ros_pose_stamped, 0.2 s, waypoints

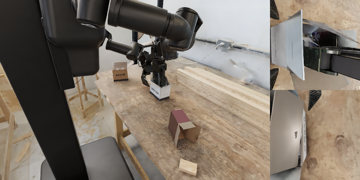R 404 -22 82, 7 0 -100, -1 -100 0, 51. L 418 31 36, 0 -76 -65, -100 0 0, 95. Camera -114 -754 576, 37 78 -51, 90 -43 0
right_pose: {position: {x: 0.4044, y: -0.0216, z: 0.0820}, orientation: {x: -0.999, y: 0.003, z: -0.037, w: 0.000}}
right_gripper: {position: 0.0507}
left_pose: {position: {x: 0.4182, y: 0.0307, z: 0.0359}, orientation: {x: 0.641, y: -0.642, z: 0.296, w: 0.300}}
left_gripper: {position: 0.0946}

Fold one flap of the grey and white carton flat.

right_gripper: {position: 0.0511}
left_pose: {position: {x: 0.4178, y: 0.0086, z: 0.0296}, orientation: {x: 0.641, y: -0.642, z: 0.295, w: 0.300}}
